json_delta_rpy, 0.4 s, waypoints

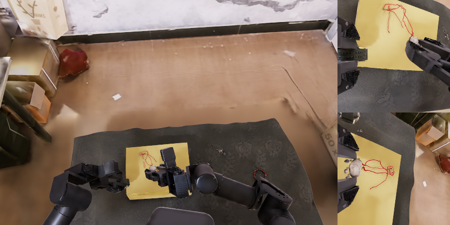R 405 74 217, 49 41 -77, 33 -90 -27, 35. L 358 218 231, 7 -49 -87, -99 -13 0, 21. Camera 50 28 1379, 48 -3 -88, -7 -100 0

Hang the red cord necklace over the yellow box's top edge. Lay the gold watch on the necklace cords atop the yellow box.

{"right": {"position": {"x": -55.9, "y": -11.8, "z": -31.2}, "rotation": {"roll": -3.5, "pitch": -1.6, "yaw": -3.0}, "grip": 0.34}, "left": {"position": {"x": 0.0, "y": 0.1, "z": 0.2}, "rotation": {"roll": 0.0, "pitch": 0.0, "yaw": -0.1}, "grip": 0.12}}
